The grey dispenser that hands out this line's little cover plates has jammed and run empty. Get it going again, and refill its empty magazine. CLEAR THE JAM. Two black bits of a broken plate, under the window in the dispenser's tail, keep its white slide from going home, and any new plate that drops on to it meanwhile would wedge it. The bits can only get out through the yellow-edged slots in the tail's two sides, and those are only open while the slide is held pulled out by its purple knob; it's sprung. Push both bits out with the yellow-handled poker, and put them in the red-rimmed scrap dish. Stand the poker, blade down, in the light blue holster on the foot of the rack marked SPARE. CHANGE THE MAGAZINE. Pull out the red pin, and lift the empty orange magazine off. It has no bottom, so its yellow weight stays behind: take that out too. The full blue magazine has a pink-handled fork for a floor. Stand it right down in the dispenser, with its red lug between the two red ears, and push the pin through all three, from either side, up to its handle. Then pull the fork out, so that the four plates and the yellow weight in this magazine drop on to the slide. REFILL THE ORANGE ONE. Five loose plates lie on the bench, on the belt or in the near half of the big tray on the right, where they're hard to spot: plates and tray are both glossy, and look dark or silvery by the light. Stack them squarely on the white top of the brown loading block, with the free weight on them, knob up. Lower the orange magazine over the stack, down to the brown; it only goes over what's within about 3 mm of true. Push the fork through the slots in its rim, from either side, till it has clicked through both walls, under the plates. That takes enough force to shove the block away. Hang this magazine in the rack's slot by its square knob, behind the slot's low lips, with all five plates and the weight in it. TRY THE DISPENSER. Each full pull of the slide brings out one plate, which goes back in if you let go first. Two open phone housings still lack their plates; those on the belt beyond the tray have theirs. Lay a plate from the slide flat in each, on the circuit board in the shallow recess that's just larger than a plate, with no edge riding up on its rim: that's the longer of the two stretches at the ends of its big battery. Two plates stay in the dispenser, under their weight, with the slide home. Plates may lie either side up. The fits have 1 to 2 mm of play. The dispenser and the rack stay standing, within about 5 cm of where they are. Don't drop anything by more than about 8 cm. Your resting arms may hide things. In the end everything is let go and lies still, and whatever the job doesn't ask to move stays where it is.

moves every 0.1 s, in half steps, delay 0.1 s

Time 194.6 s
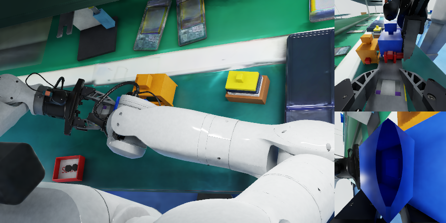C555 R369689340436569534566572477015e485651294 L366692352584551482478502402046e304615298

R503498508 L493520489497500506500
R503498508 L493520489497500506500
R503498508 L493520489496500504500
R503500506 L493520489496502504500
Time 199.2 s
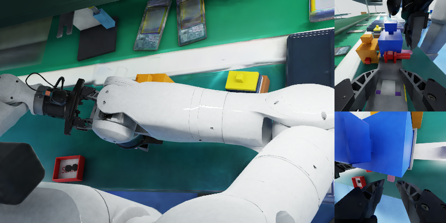C555 R382691328457590510586544474033e487641304 L366692352584552483478503402046e304615298

Re503486512 L493520489496500504500
R503500506 L493520489496500504500
L493520489496500504500
L493520489496500504500
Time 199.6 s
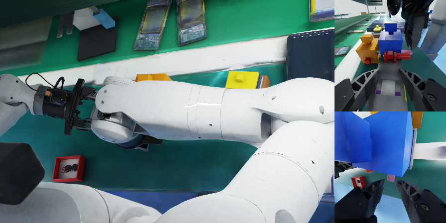C555 R382691328457590510586544474033e487640305 L366692352584551483478503402046e304615298

L493520489496500504500
L493520489496500504500
L493520489496500504500
L493520489496500504500
L493520489496500504500
L493520489496500504500
L493520489494500505500
L493520489494500505500
R498510504 L493520489496500504500
R495518508 L493520489496500504500
R493520511 L493520489497500506500
R493518509498498500500 L493520489497500506500
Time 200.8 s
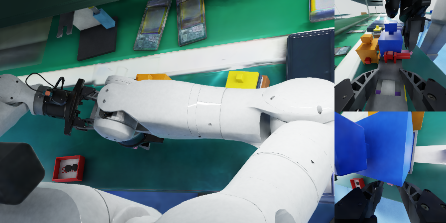C555 R382693330457590510586544474033e486640306 L366692352584551483478502402046e304615298

R495516507e495492508 L493520489496502504500
R494512505e497490508 L493520489496502504500
R496506504 L493520489496500504500
R496504502 L493520489496500504500
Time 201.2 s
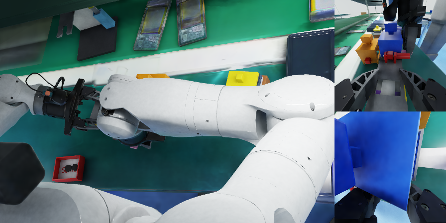C555 R381696331457590509586543474033e485639307 L366692352584551482478502402046e304615298

L493520489496500504500
L493520489496500504500
R498500498500500500467 L493520489496500504500
R498500498500500500467 L493520489496500504500
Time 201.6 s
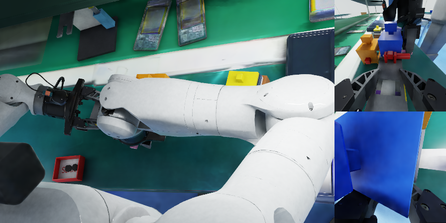C555 R381696331457590509586543474026e485639307 L366692352584551483478503402046e304615298

R500500498500500500481 L493520489496500504500
R500500500500500500482 L493520489497500506500
R500500500500500500482 L493520489497500506500
R500500500500500500482 L493520489496500504500
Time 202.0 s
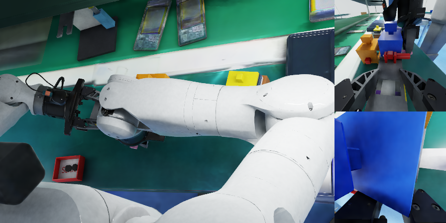C555 R381696331457590509586543474019e485639307 L366692352584552483478503402046e304615298

R497500494 L493520489496500504500
R497500488 L493520489494500505500
R497500486 L493520489494500505500
R497500488 L493520489496502504500
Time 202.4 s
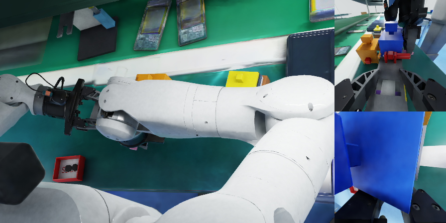C555 R380696331457590510586544474019e485639306 L366692352584551483478502402046e304615298

R495500484 L493520489496502504500
R494500482 L493520489496500504500
R494500478 L493520489497500506500
R494500480 L493520489497500506500
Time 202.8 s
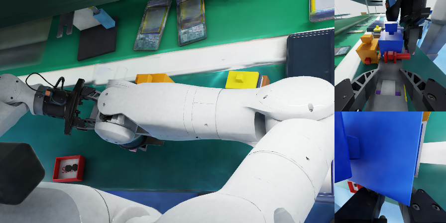C555 R380696329458590510586544474019e485639306 L366692352584551483478502402046e304615298

R497500488e501492506 L493520489496500504500
R497500490e501490508 L493520489496502504500
R497500490 L493520489496502504500
R497500488 L493520489496500504500
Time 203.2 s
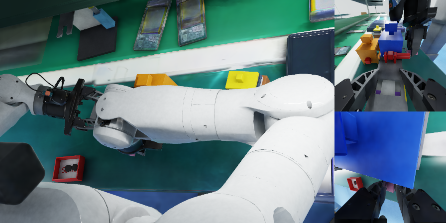C555 R379696326457590509586544474019e485639307 L367692352584551482478503402046e304615298

R497500488 L493520489496500504500
R497500490 L493520489496500504500
R497500494 L493520489496500504500
R500500496 L493520489496500504500
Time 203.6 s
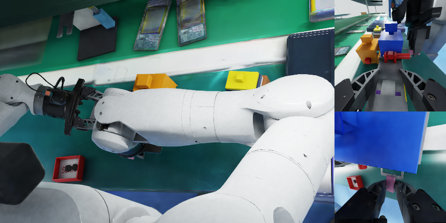C555 R379696325457590509586544474019e484639307 L367692352584551482478503402046e304615298

L493520489496500504500
L493520489496500504500
L493520489497500506500
L493520489497500506500
L493520489496500504500
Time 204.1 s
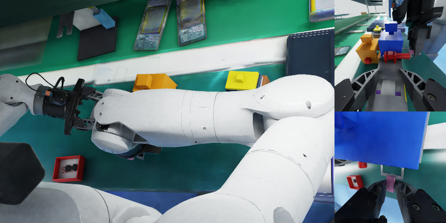C555 R378696325457590509586544474019e484639307 L367692352584552483478503402046e304615298

L493520489494500505500
L493520489494500505500
L493520489496502504500
L493520489496502504500
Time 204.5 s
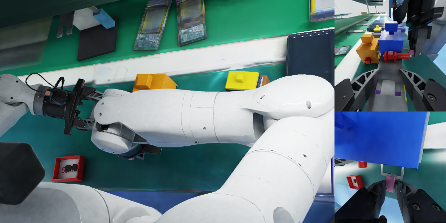C555 R378696325457590509586544474019e484639307 L366692352584551483478502402046e304615298

L493520489496500504500
L493520489497500506500
L493520489497500506500
L493520489496500504500
